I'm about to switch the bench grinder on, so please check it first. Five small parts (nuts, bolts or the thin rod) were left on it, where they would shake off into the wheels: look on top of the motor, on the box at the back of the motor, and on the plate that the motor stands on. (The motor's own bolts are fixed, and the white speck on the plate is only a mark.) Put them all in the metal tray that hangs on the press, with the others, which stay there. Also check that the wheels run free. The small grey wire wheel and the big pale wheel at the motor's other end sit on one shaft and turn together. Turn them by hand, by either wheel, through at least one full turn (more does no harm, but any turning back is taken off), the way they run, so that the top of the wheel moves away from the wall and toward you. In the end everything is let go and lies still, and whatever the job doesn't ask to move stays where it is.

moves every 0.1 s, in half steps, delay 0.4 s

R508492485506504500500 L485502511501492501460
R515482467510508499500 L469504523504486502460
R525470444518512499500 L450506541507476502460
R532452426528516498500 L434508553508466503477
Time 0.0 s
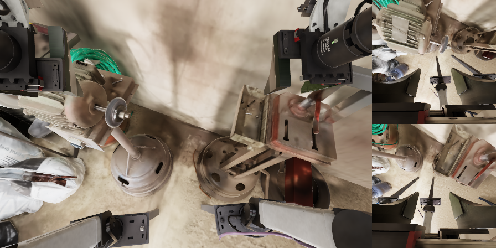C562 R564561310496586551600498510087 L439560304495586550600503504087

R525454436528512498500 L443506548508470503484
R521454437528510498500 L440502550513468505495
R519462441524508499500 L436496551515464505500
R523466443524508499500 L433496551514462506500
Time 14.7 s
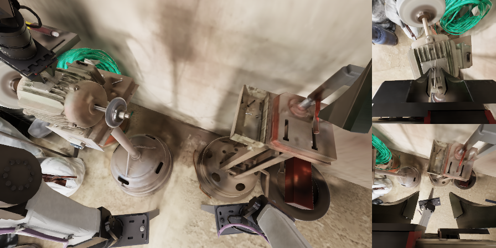C562 R576547284511566574599497488087 L403577330443578526544502590025

L497508500
L497506500
L497506500
L497506500
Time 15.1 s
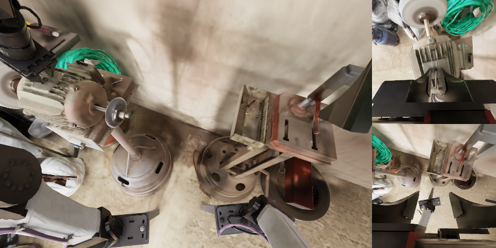C562 R576547284511566574599497488087 L402577329442577525543503590025

L497506500
L500506500
L500506500
L501506501
L501506501
L500506500
L501506501
L499508501499502499493
L497508503499502499493
L497508503499502499476
L498508504500502497480
L500508503499502496488
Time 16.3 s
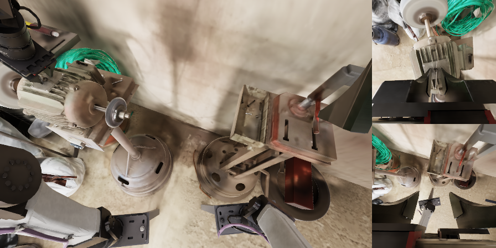C562 R576547284511566574599497488087 L402577329441577525543503590024

L503508503499502496488
L503508503499502496488
L503492503
L503476503
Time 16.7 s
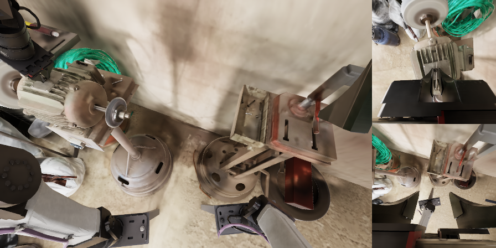C562 R576547284511566574599497488087 L401577329441577525542504591012

L506464500
L514454492
L526434481501502499490
L533422477503502500490
L540418476507502502490
L543422473508502503490
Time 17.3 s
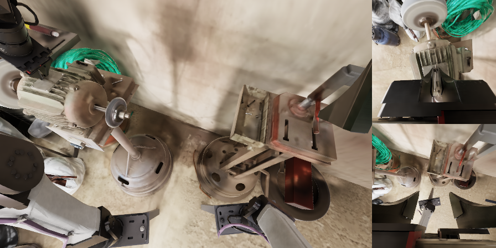C562 R576547284511566574599497488087 L400576331441577524542504591012

L539448475
L528464477
L519470479
L515470481
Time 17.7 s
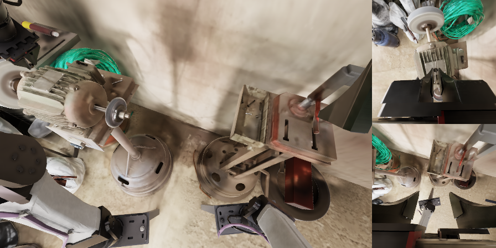C562 R576547284511566574599497488087 L401566330440575527542501591012

L515468484506498503490
L513468485506498503490
L513468488506498503490
L509472489506498503490
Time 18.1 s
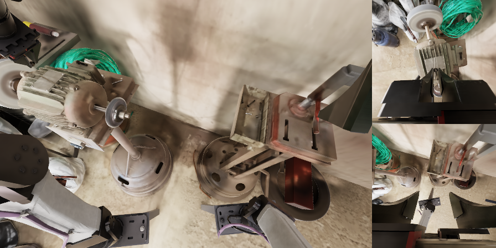C562 R576547284511566574599497488087 L404564329441576528543501590012

L505482490
L502488490
L500492494
L500496497
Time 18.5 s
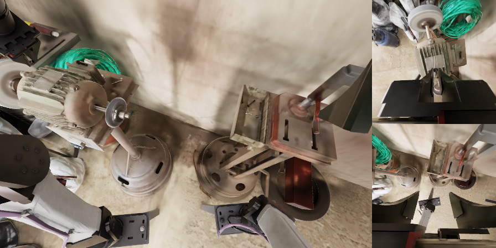C562 R576547284511566574599497488087 L405562328440575528543501590012

hold
hold
L500504503
L500504503
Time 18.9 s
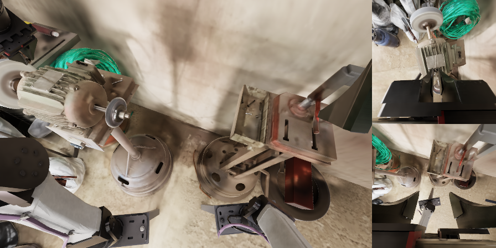C562 R576547284511566574599497488087 L406560327439574528542500591012

L500504503
L500504503
L500504503
L500504503
L500504503
L505506509500504500490
L520514530500510500490
L546524564501520501490
L578536605506532503490
L611560640504542504490
L644588666503552506490
L681608676501560507490
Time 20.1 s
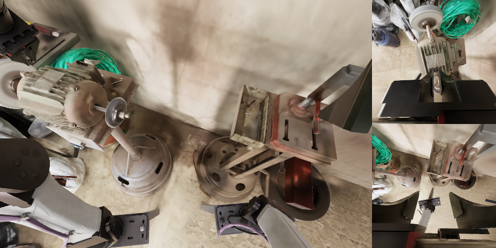C562 R576547284511566574599497488087 L408560328440575529544500590012

L720616669503566509490
L657580622507546507490
L682584607508548506490
L719596594510554507490
